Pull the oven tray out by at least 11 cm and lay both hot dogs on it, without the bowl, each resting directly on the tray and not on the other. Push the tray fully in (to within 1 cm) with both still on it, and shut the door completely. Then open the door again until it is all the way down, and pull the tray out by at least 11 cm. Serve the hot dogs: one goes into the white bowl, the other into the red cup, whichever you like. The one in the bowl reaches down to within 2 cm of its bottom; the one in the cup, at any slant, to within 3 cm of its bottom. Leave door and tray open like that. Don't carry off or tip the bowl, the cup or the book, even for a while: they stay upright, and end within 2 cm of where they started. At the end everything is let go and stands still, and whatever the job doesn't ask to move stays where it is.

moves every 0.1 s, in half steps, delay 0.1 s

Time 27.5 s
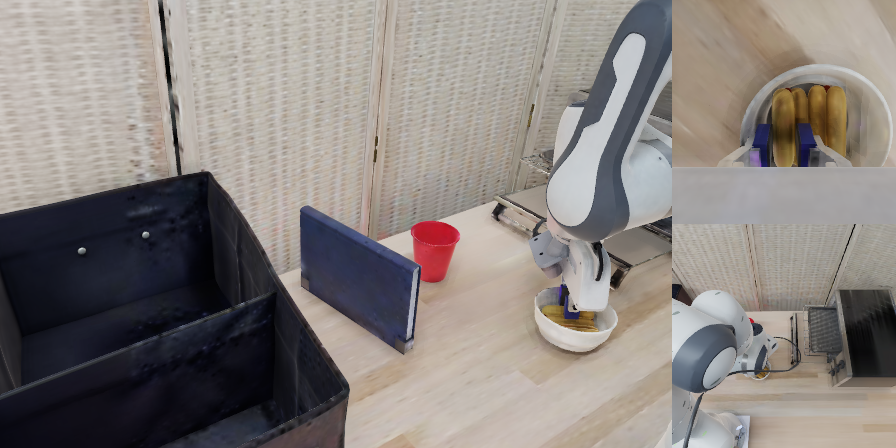C530 R587629419508599492515507599018e591474377

R500500500500500500490
R500502500500500500494
R499502499500500500491
R497502500500500500494
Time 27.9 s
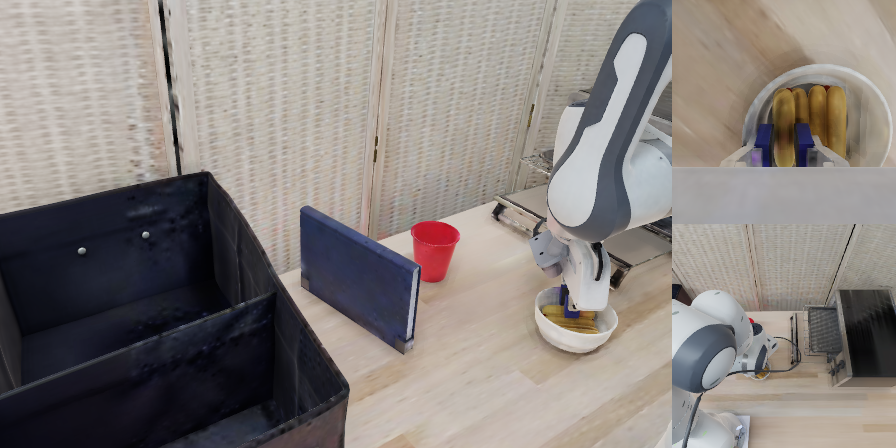C530 R587628419508599492515507599016e591474377

R500502500500500500494
R500502500500500500494
R500500500500500500504
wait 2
R500478497
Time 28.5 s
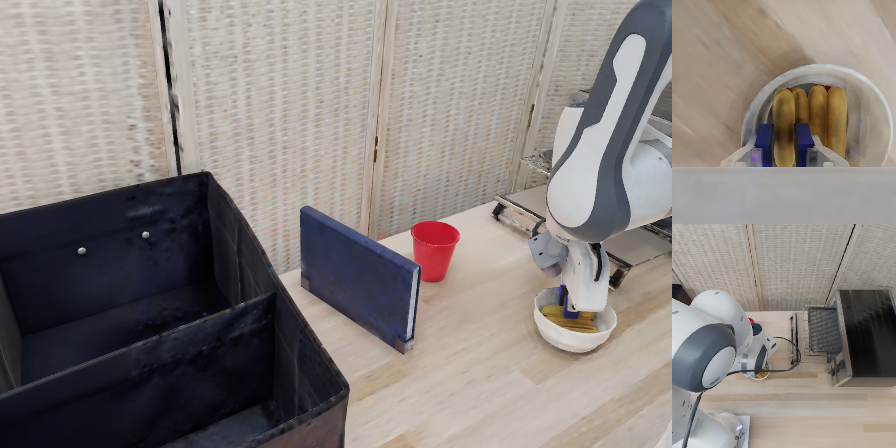C530 R587629419508599492515507599016e591473376

R500456494
R503424500496498502500
R506408505495496503500
R520416544482488505500
